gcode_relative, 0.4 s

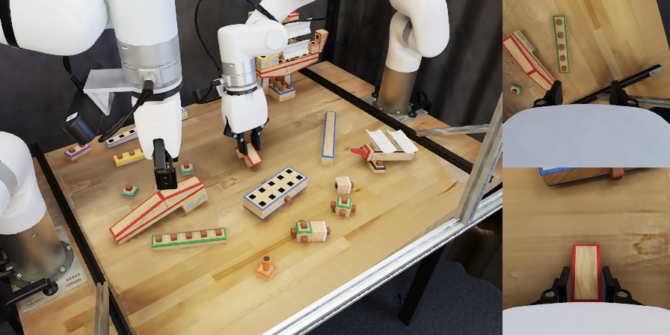R 26 2 53, -23 2 -97, 2 100 1, 31. L -177 310 262, 1 1 -100, -88 48 0, 60. Camera -679 499 700, 63 -45 -64, -58 -82 0

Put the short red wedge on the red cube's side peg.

T1 G91 G1 X-0.5 Y-0.5 Z-0.1 A0.0 B0.0 C0.0 S45.4
T2 G91 G1 X-0.5 Y1.0 Z-0.8 A0.1 B-0.1 C-0.1 S61.1
